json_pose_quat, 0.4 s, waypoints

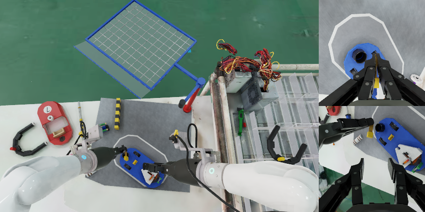R 481 28 218, 10 60 -80, 7 -80 -59, 41. L 548 139 100, 27 -33 -90, 36 -84 41, 2. Camera 447 23 918, 34 -3 -94, 3 -100 4
{"right": {"position": [0.481, 0.028, 0.218], "rotation": [0.314, -0.947, -0.016, -0.059], "gripper": 0.041}, "left": {"position": [0.548, 0.139, 0.100], "rotation": [0.194, 0.953, 0.212, 0.101], "gripper": 0.002}}

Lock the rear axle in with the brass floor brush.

{"right": {"position": [0.482, 0.029, 0.218], "rotation": [0.313, -0.948, -0.017, -0.059], "gripper": 0.040}, "left": {"position": [0.526, 0.115, 0.124], "rotation": [0.204, 0.888, 0.410, 0.036], "gripper": 0.000}}
